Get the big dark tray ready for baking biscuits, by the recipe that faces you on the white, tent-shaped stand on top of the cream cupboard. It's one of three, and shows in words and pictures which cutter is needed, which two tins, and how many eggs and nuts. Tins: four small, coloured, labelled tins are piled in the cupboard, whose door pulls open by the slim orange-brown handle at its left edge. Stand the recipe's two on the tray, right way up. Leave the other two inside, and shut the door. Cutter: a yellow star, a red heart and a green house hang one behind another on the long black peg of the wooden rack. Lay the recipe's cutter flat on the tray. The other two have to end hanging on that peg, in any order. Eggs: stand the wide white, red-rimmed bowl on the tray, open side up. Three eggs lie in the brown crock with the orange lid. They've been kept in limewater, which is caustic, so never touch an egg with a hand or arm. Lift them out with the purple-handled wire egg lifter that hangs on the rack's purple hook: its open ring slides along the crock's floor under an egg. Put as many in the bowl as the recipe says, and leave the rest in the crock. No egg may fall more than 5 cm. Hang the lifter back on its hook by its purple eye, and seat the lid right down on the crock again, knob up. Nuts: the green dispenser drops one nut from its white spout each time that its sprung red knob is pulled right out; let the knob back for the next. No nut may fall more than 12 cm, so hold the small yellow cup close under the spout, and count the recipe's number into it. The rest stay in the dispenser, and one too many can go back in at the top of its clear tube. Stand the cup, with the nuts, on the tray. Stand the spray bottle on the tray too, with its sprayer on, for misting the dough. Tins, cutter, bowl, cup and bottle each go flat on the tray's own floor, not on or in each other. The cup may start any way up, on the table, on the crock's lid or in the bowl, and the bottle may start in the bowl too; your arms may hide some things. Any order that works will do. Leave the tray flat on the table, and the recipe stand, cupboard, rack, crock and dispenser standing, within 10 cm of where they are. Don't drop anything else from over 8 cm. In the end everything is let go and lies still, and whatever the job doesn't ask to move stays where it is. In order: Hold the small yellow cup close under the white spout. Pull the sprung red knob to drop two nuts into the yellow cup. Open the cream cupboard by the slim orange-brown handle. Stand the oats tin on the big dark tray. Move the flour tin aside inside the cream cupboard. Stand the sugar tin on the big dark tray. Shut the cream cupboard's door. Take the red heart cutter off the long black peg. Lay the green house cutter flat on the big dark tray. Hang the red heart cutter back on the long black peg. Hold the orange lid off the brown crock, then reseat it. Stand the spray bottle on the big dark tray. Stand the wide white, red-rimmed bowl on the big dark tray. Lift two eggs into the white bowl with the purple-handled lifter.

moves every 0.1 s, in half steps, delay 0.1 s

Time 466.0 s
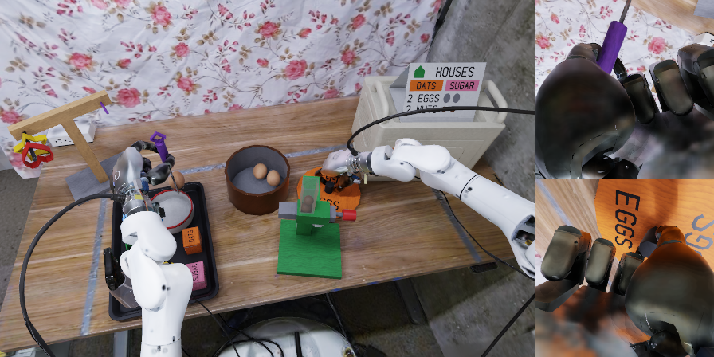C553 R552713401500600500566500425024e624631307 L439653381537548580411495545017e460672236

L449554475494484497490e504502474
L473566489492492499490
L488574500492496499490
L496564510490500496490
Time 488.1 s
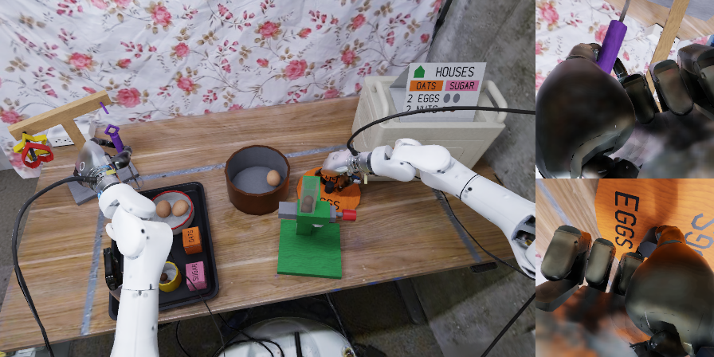C553 R552713401500600500566500425023e624631307 L408662397515554583402499518016e448664257

L469496562502492498490
L471496554
L473494542
L476494536
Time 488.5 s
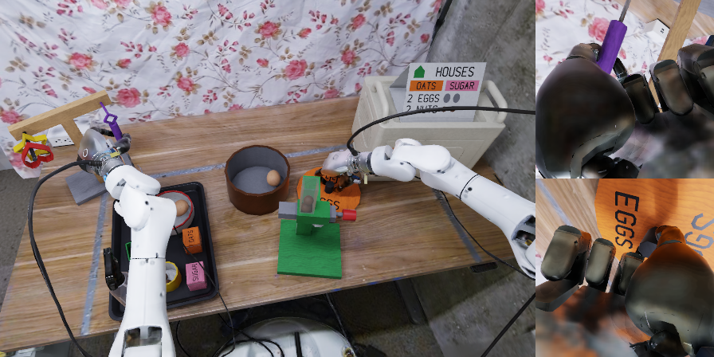C553 R552713401500600500566500425023e624631307 L403663408511553584401500513016e451659269

L480496531
L483500528
L486500524
L488498522
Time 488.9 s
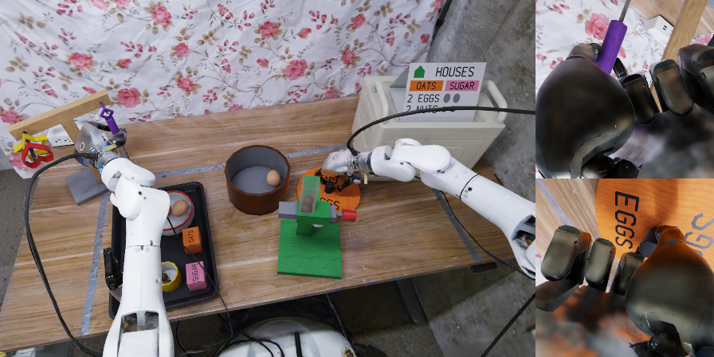C553 R552713401500600500566500425023e624631307 L399664414511553584401500513016e450656274

L493498515
L497502508
L499502504502500500539
L502500502500500500539
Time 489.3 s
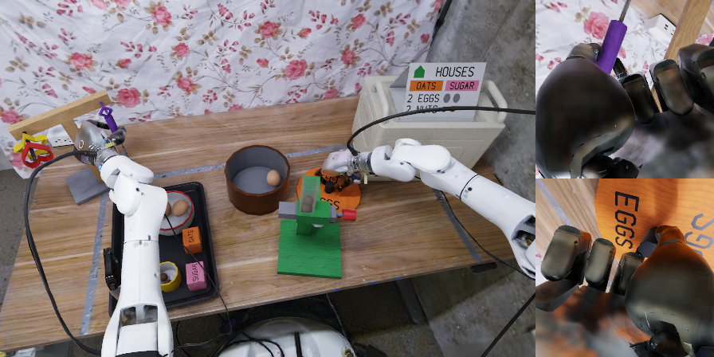C553 R552713401500600500566500425023e624631307 L398665416510553584401499513020e450655276

L502500500500500500526
hold
hold
hold
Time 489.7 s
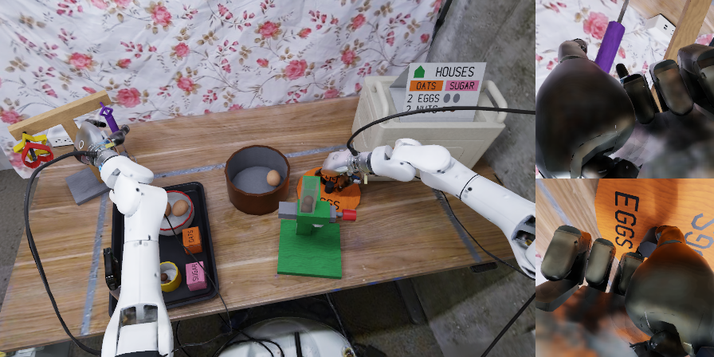C553 R552713401500600500566500425023e624631307 L398665416510553584401500512049e450655276

hold
hold
hold
hold
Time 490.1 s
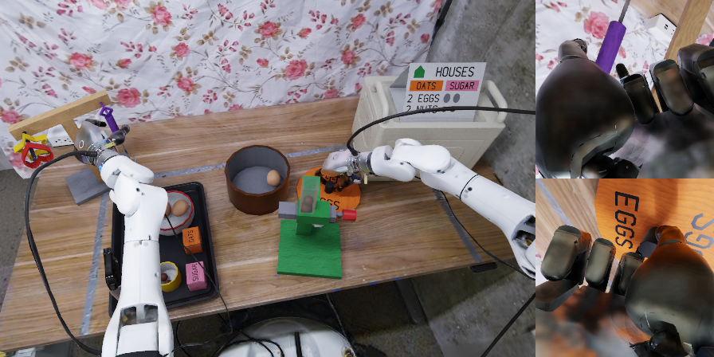C553 R552713401500600500566500425023e624631307 L398665416510553584401499513049e450655275

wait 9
R500472500 L497488481
R500446500 L494476462
R497406506 L488468437500502500500
R497384506 L485466422500506500500
R495376507 L480474405500516502500
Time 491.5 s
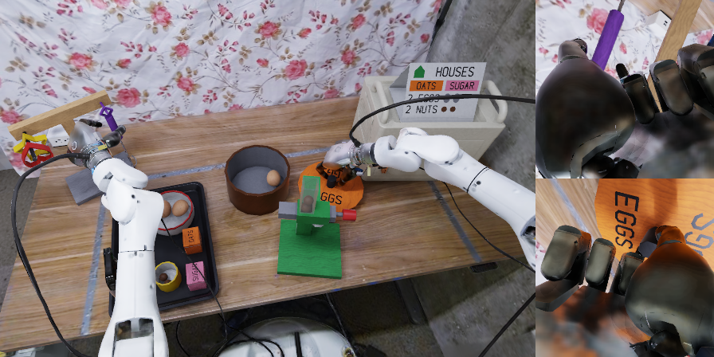C553 R552702400501600499566499425023e626627307 L398658408513552584401500515049e447658269

R495378505 L478484393498526502500
R456416507504494501490 L473494398495524503500
R419450509504490501490 L473496410497520504500
R388482505500484500490 L485498435498516502500
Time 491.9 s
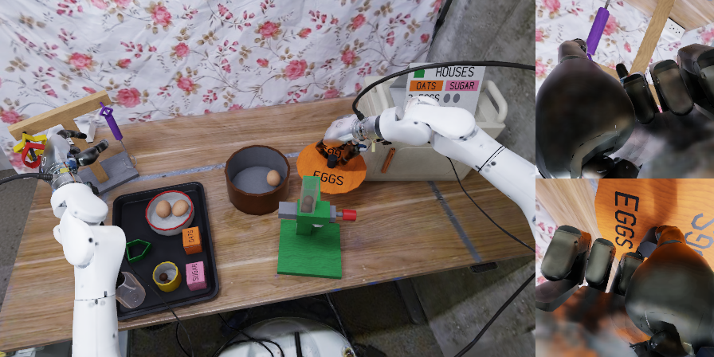C553 R546682402500600500567500426023e626622309 L395653391527552581405500531049e437661250

R383498508500484500490 L485502447497510504500
R379502510500484500490 L493504472498506502500
R379502508500484500490 L496506489
R379500510500484500490 L500504498
